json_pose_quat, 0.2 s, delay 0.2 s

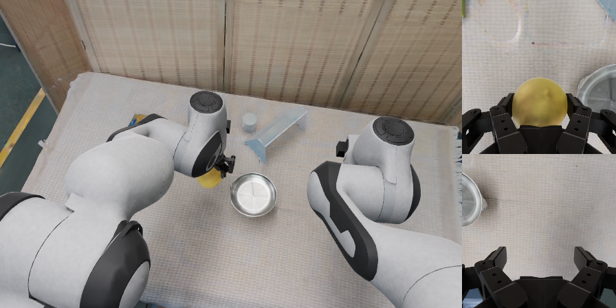R 406 -256 244, 0 0 -100, -5 -100 0, 85. L 514 77 141, 0 1 -100, -5 -100 -1, 63. Camera 27 -3 1116, 49 2 -87, 8 -100 2
{"right": {"position": [0.406, -0.256, 0.244], "rotation": [0.002, -1.000, 0.023, 0.001], "gripper": 0.085}, "left": {"position": [0.514, 0.077, 0.141], "rotation": [0.003, -1.000, 0.026, -0.002], "gripper": 0.063}}

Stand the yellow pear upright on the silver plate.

{"left": {"position": [0.502, 0.027, 0.149], "gripper": 0.023}}
